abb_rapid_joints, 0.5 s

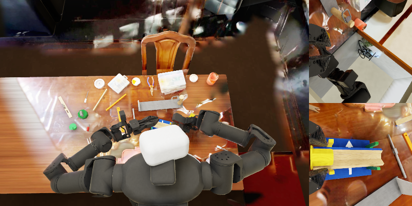R joints -36 -62 65 -132 -43 54 15, 286 -95 69, 8 50 -86, 96 -28 -7, 45. L joints 8 60 -33 -127 71 7 -20, 312 8 229, 35 -93 -10, -72 -34 60, 16. Camera 28 25 1325, 33 0 -94, -2 -100 0
T_ROB_R: MoveAbsJ [-36.3,-61.5,65.0,-131.9,-43.5,54.3,15.5], vmax, fine, tool0;
T_ROB_R: g_MoveTo 44.7;
T_ROB_L: MoveAbsJ [8.2,60.4,-32.5,-127.1,70.8,6.6,-19.5], vmax, fine, tool0;
T_ROB_L: g_MoveTo 16.1;

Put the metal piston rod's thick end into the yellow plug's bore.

T_ROB_R: MoveAbsJ [-36.7,-63.9,63.8,-133.8,-45.2,54.6,16.0], vmax, fine, tool0;
T_ROB_R: g_MoveTo 45.9;
T_ROB_L: g_MoveTo 17.2;
